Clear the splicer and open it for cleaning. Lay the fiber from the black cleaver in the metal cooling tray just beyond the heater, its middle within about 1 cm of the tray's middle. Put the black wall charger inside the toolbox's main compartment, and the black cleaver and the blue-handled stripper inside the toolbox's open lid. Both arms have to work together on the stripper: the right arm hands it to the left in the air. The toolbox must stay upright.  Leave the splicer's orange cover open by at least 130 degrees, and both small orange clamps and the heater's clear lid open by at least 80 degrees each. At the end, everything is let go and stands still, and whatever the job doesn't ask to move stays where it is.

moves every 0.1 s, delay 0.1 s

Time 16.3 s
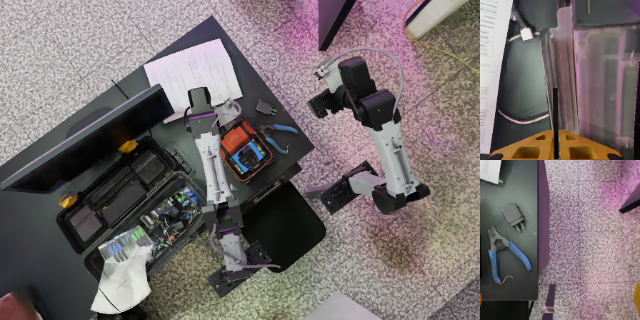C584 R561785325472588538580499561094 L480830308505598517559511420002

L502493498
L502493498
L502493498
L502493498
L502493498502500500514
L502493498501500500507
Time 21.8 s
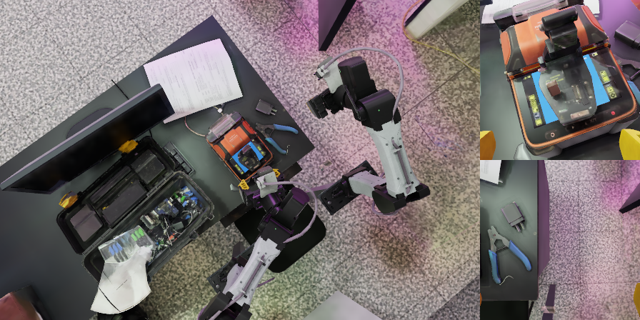C584 R561785325472588538580499561094 L514821268460556573590511541080

L498511510510483502500
L500505510510485502500
L498502508509488502500
L498502507507490503505
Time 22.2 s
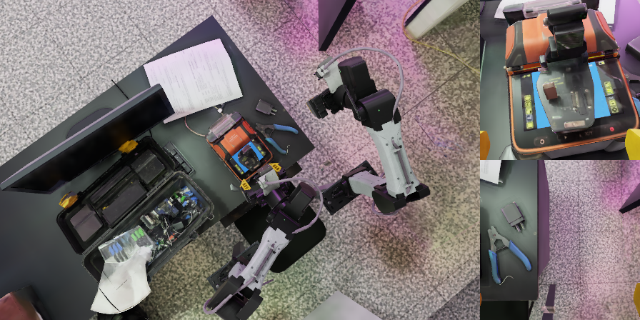C584 R561785325472588538580499561094 L515824271451552570584506554085

L498503506506491503505
L500504507506491504500
L499505506505491504500
L498505505505492504500
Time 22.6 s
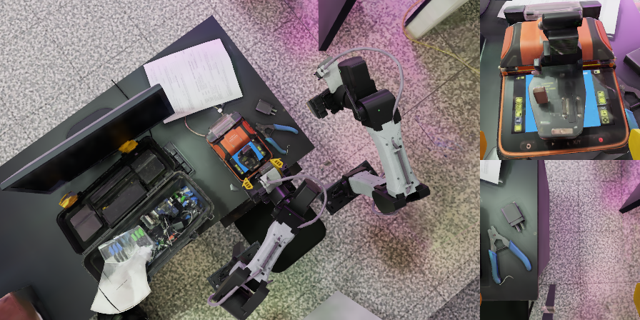C584 R561785325472588538580499561094 L516825273447549569580501560090

L497503504504494504500
L496502502503496505500
L496502501502497506500
L496503501501497506500
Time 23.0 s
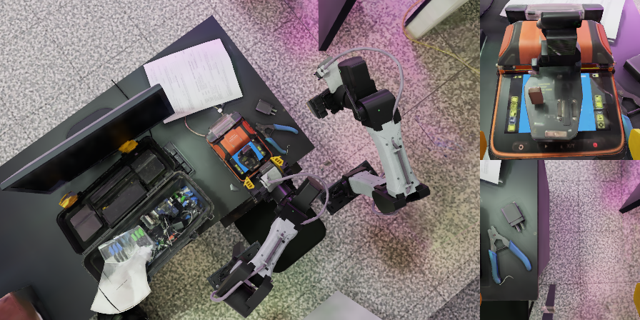C584 R561785325472588538580499561094 L517825274446548569578498563090

L496503501501497506500
L496503501500498506500
L496502500500498506500
L497501500500499504500
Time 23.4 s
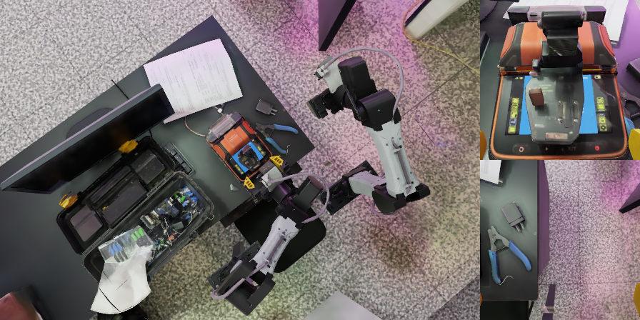C584 R561785325472588538580499561094 L517825274443546568577499564090

L498501500
hold
hold
hold
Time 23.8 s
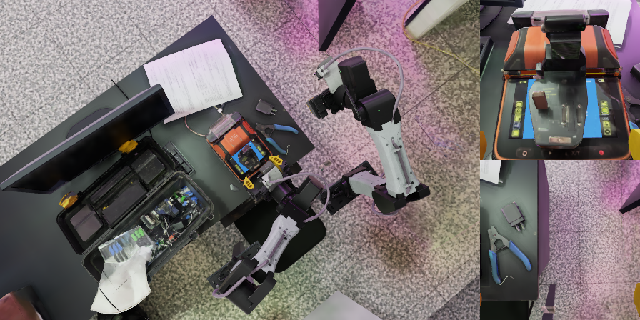C584 R561785325472588538580499561094 L516825274441544568576501565090

hold
L498500500498500499489
L496499501497501498489
L493498503495501496477
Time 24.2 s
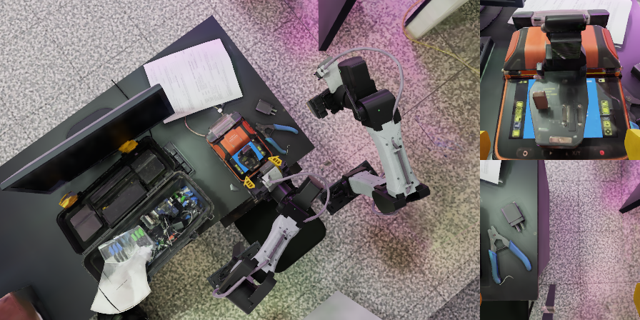C584 R561785325472588538580499561094 L516825274441544568576502565082

L491496505493502494482
L489493507492501492474
L490491507492502491481
L491492506492503491474
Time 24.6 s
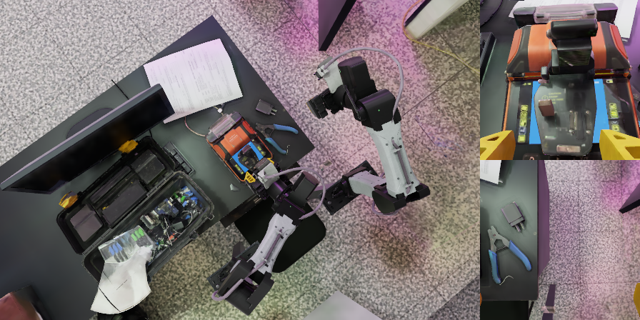C584 R561785325472588538580499561094 L513825275443551564576504565049

L491493505492503491482
L491493506492504491475
L491494507493504491482
L493497508495503493488
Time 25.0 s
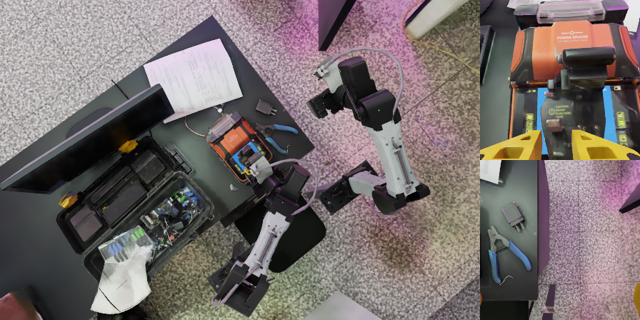C584 R561785325472588538580499561094 L509824277446559560576504564014

L494500508496503494500
L497503506498503496495
L498505506499502497500
L498507503499502498500
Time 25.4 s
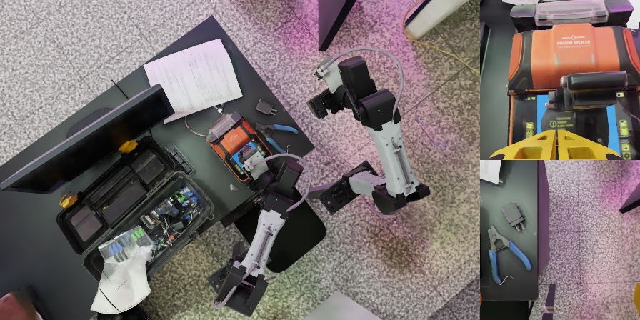C584 R561785325472588538580499561094 L508824279450563559577502563000

L496510501498501498500
L496511499497501499500
L496511497496501499500
L496511496496501499500
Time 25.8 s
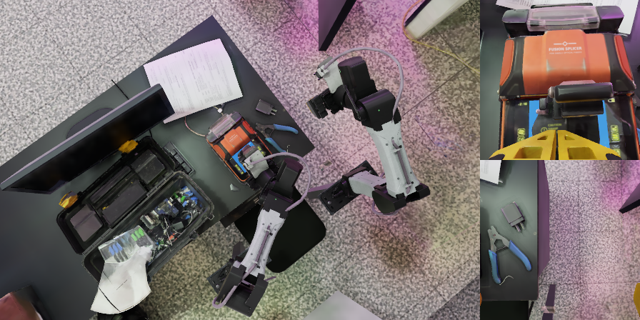C584 R561785325472588538580499561094 L508824281451563561578500563000

L495511496496500499500
L496511495497500499500
L498511493497500499500
L500510492
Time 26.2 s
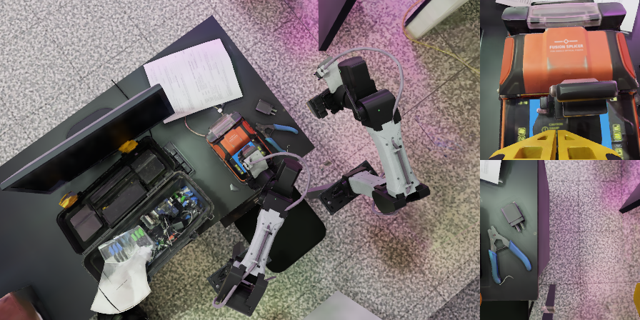C584 R561785325472588538580499561094 L508825281451563560578501563000

L502509491
L504510490
L504511488
L505514487
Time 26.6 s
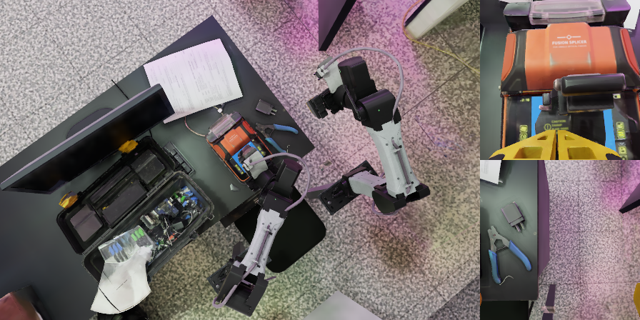C584 R561785325472588538580499561094 L508825280451563560578501563000

L505516487497501499500
L503519489496501499500
L502521490496501498500
L501520491496501498500
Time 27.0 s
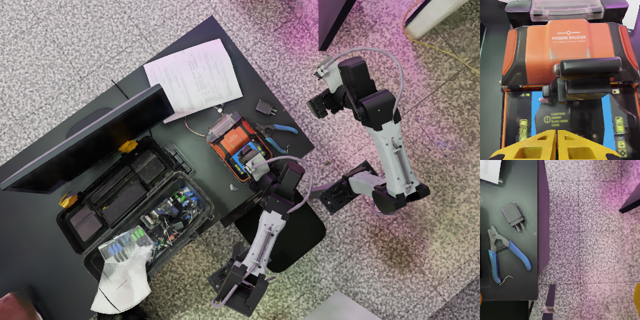C584 R561785325472588538580499561094 L509825279450561561577501563000

L502521490494501498500
L502521489494502498500
L502521489493502498500
L504516488493502498514
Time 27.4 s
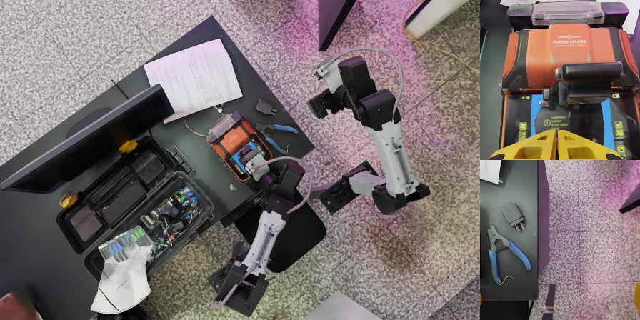C584 R561785325472588538580499561094 L508825279449560562577500564000

L506510486493502498512
L508506487495502499525
L509500491500501499517
L508494497506499501525
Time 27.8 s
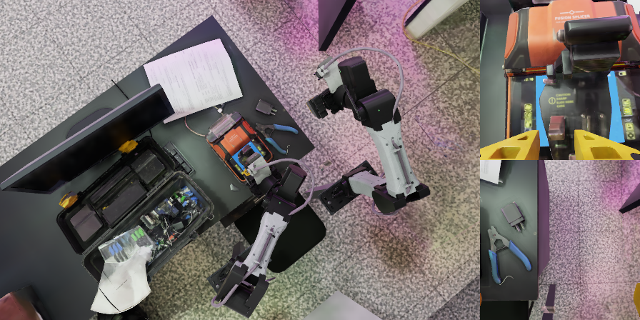C584 R561785325472588538580499561094 L510828276450564559578504562025

L508492497508499504517
L505492496510498506525
L504492497511498508518
L503492497512498508525
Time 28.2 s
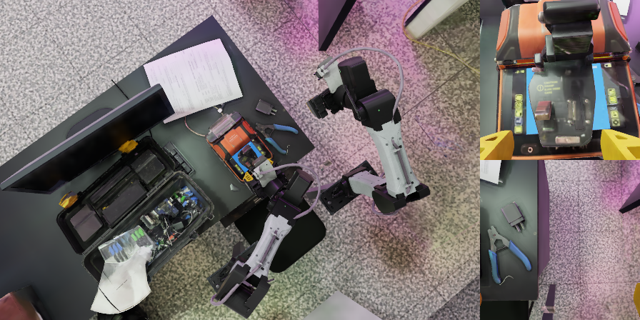C584 R561785325472588538580499561094 L514828275450560563579502561058

L503492498512497509518
L502492498510497508519
L501492498510497507511
L499492499508498505505
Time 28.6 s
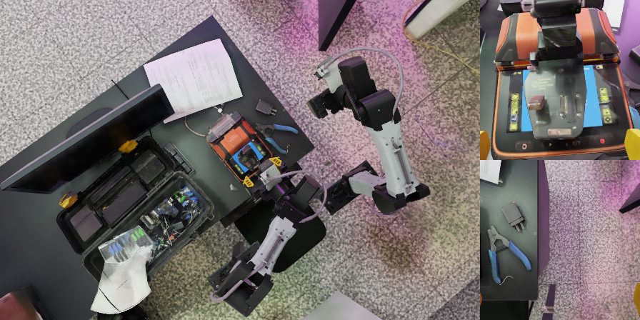C584 R561785325472588538580499561094 L516827274446551567579503561087

L498493499506498504500
L497494500504498503500
L498495500503498502500
L499496500503499502500
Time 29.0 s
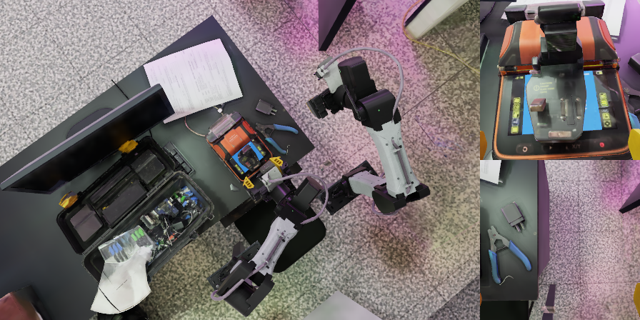C584 R561785325472588538580499561094 L516826274444547569579503562090

L499495500503499501500
L499496500
L499497500
L500498500
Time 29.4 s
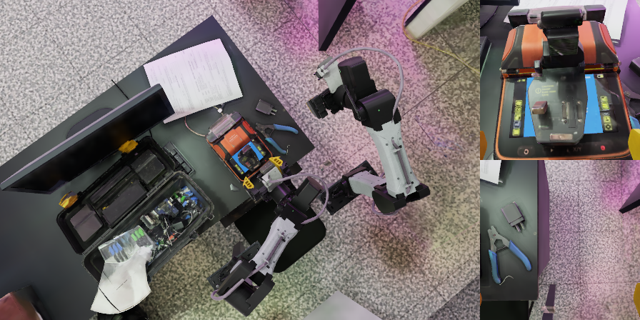C584 R561785325472588538580499561094 L516826274443545569578503562090

hold
hold
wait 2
L498499501499500499491
L497499501498500498491
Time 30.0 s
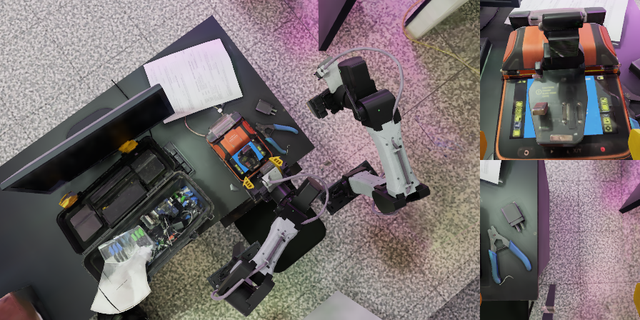C584 R561785325472588538580499561094 L516825274443544569578502563088

L494498503496500496476
L492497504494501495480
L489496506493500494472
L490495507492501493481
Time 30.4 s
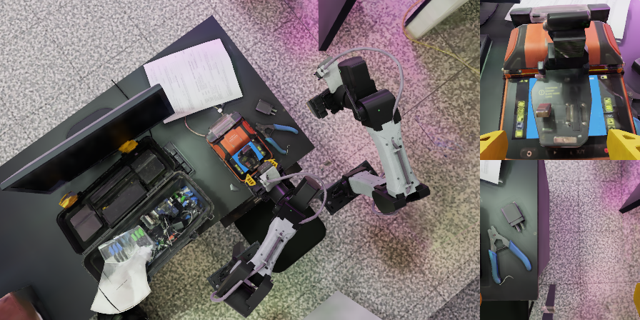C584 R561785325472588538580499561094 L514826274444548567578502563057

L492494509492501492472
L495491511493502492480
L495490512494502492475
L495492512494502492483
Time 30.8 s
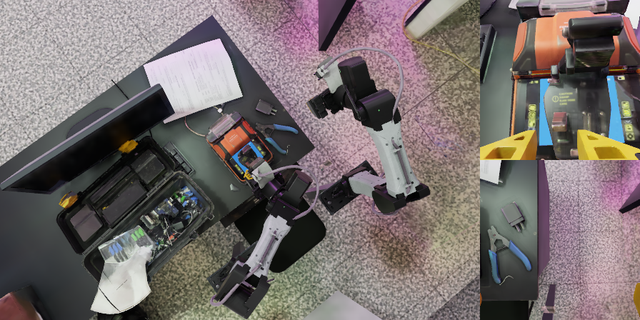C584 R561785325472588538580499561094 L510827275445556562577504564019

L496495511496502493486
L498499511498503494494
L501501509500502496500
L500506506499502497500
